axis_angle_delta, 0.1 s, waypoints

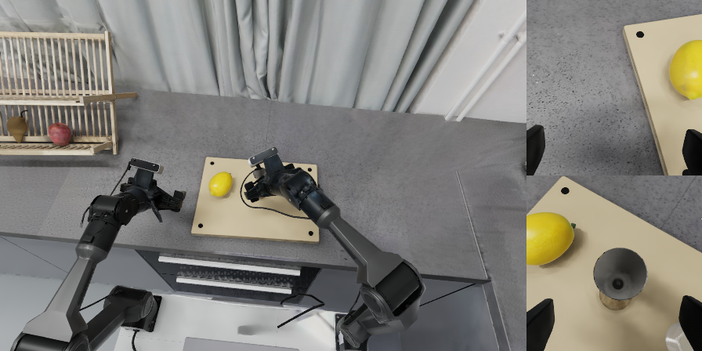R 326 -21 138, 52 34 -79, 56 -83 1, 93. L 270 248 136, 65 -14 -75, -22 -98 0, 98. Camera -126 -37 883, 53 3 -85, 9 -100 2

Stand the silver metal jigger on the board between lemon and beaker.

right position: -1.7 -1.2 3.1; rotation: 0.58 -0.76 0.29 2.0; gripper: 10.0
left position: 0.0 0.0 0.0; rotation: 0.74 0.23 0.63 0.2; gripper: 10.0
